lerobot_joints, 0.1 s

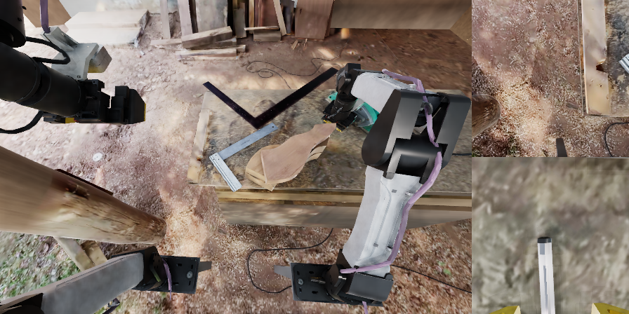R joints -8 138 115 -52 14 38, 514 -346 31, 22 -28 -94, -74 -67 3, 32. L joints 13 76 98 -83 7 10, 274 270 309, 48 -1 -87, 1 -100 2, 94. Camera 40 9 545, 52 5 -85, 5 -100 -3
{"right_j1.pos": -8.3, "right_j2.pos": 137.6, "right_j3.pos": 115.3, "right_j4.pos": -52.4, "right_j5.pos": 14.0, "right_j6.pos": 37.5, "right_grip.pos": 34, "left_j1.pos": 12.8, "left_j2.pos": 76.4, "left_j3.pos": 98.0, "left_j4.pos": -83.3, "left_j5.pos": 7.0, "left_j6.pos": 10.2, "left_grip.pos": 100}

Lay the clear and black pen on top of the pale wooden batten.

{"right_j1.pos": -8.4, "right_j2.pos": 136.8, "right_j3.pos": 112.8, "right_j4.pos": -49.4, "right_j5.pos": 13.4, "right_j6.pos": 36.2, "right_grip.pos": 34, "left_j1.pos": 12.8, "left_j2.pos": 76.4, "left_j3.pos": 98.0, "left_j4.pos": -83.3, "left_j5.pos": 7.0, "left_j6.pos": 10.2, "left_grip.pos": 100}
